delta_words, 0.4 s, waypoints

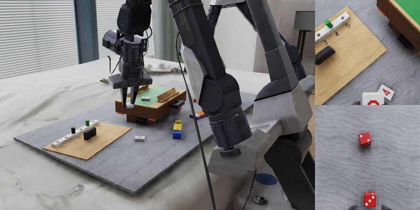R 171 370 1279, -12 99 5, 36 -1 93, 24. L -85 289 877, -11 97 23, 90 0 44, 19. Camera 436, 0 32 95, 100 0 0

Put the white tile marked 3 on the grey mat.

R right 0 tipaway 0 open 1 L left 13 down 23 near 50 tipaway 0 close 19
